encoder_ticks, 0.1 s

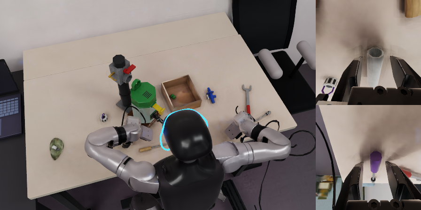R joints 11 -82 11 -19 -46 19 65, 175 -383 12, 14 -49 -86, 97 25 1, 32. L joints -90 59 -98 -28 -5 59 -65, 248 151 24, 9 23 -97, -95 32 -1, 44. Camera -237 159 1067, 50 -15 -85, -29 -96 0
2175,1114,2172,1827,1527,2267,2793,32,1020,2718,934,1728,1990,2723,1304,44

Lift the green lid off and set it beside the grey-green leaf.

2177,1114,2174,1830,1525,2267,2793,34,1021,2719,932,1731,1988,2721,1301,44
